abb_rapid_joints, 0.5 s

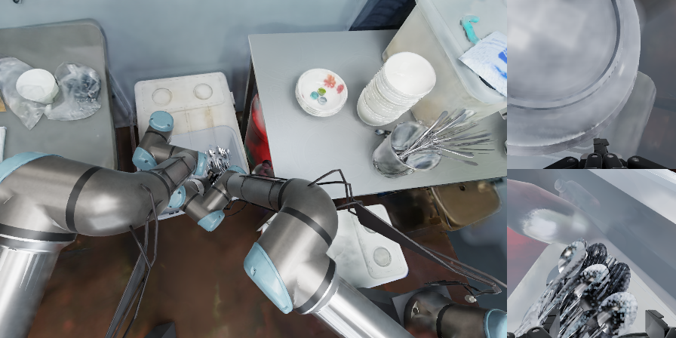R joints 129 -4 59 -142 -122 -5, 574 57 -358, 30 -44 -85, -63 58 -52, 88. L joints 65 -9 64 -134 -79 -49, 698 275 -367, -10 26 -96, -38 88 28, 0. Camera 259 88 701, 31 -18 -93, -22 -97 11
T_ROB_R: MoveAbsJ [129.1,-3.7,58.9,-142.1,-122.3,-5.1], vmax, fine, tool0;
T_ROB_R: g_MoveTo 87.6;
T_ROB_L: MoveAbsJ [64.7,-8.7,64.3,-133.8,-79.1,-49.5], vmax, fine, tool0;
T_ROB_L: g_MoveTo 0.2;

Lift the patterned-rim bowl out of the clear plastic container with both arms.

T_ROB_R: MoveAbsJ [129.2,-2.9,58.1,-142.0,-122.3,-5.0], vmax, fine, tool0;
T_ROB_R: g_MoveTo 87.2;
T_ROB_L: MoveAbsJ [64.6,-8.2,64.0,-133.9,-79.2,-49.5], vmax, fine, tool0;
T_ROB_L: g_MoveTo 0.0;
